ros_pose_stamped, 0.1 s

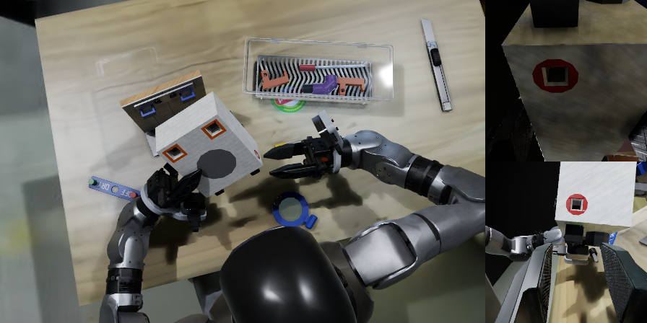R 191 -86 151, 30 94 16, 82 -16 -55, 35. L 251 26 167, 18 -84 51, 77 -21 -61, 60. Camera 100 19 931, 15 -8 -99, -46 -89 0
right_pose: {position: {x: 0.1906, y: -0.0857, z: 0.1511}, orientation: {x: -0.610, y: -0.214, z: -0.459, w: 0.610}}
right_gripper: {position: 0.0350}
left_pose: {position: {x: 0.2506, y: 0.0255, z: 0.1672}, orientation: {x: 0.139, y: 0.474, z: -0.764, w: 0.415}}
left_gripper: {position: 0.0602}

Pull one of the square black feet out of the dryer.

right_pose: {position: {x: 0.1893, y: -0.0895, z: 0.1399}, orientation: {x: -0.626, y: -0.212, z: -0.446, w: 0.603}}
right_gripper: {position: 0.0340}
left_pose: {position: {x: 0.2536, y: 0.0318, z: 0.1663}, orientation: {x: 0.165, y: 0.478, z: -0.748, w: 0.429}}
left_gripper: {position: 0.0187}
